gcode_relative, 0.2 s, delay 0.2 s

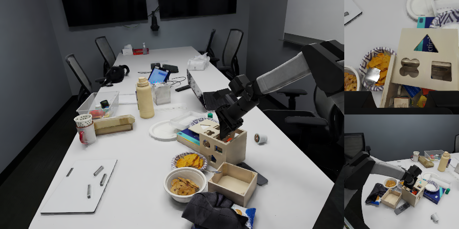R 515 -113 145, 64 20 -74, 10 -98 -18, 24. Camera 82 549 618, 67 -61 -42, -70 -71 -8

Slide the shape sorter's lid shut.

G91 G1 X19.5 Y-20.9 Z-4.2 A-1.8 B3.8 C-3.7 S0.0
